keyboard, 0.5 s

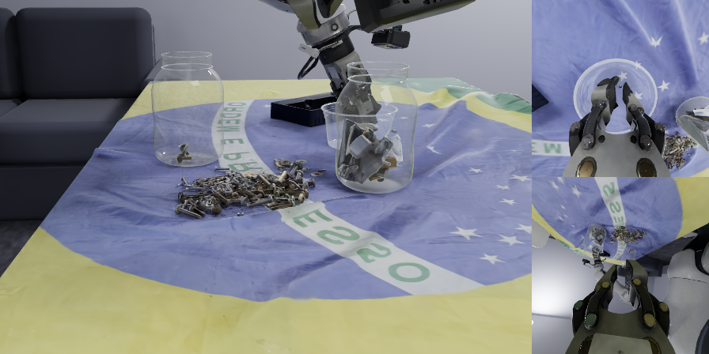R 37 23 522, -1 79 61, -93 21 -29, 13. L 166 220 1039, 45 89 4, 28 -10 -95, 6. Camera 266, 0 29 96, 100 0 0

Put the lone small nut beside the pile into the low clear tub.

R> z2 L> d5 f12 w1 q1 x6
